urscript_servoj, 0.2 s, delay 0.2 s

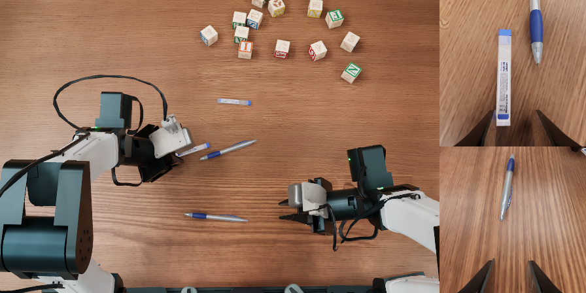R joints 9 86 20 -9 -57 -73, 177 -82 50, 1 84 -54, 100 -1 0, 26. L joints -3 103 45 -20 36 64, 301 141 16, 15 -59 -79, -94 -33 7, 29. Camera 30 54 898, 32 -1 -95, -1 -100 0
servoj([0.1627, 1.5059, 0.3577, -0.1651, -0.9928, -1.2730]) # right
rq_move(185) # right
servoj([-0.0594, 1.8010, 0.7870, -0.3418, 0.6224, 1.1125]) # left
rq_move(175) # left

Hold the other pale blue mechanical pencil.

servoj([0.1782, 1.5110, 0.3560, -0.1603, -0.9859, -1.2487]) # right
rq_move(184) # right
servoj([-0.1067, 1.6243, 0.7542, -0.4809, 0.6471, 1.1969]) # left
rq_move(172) # left
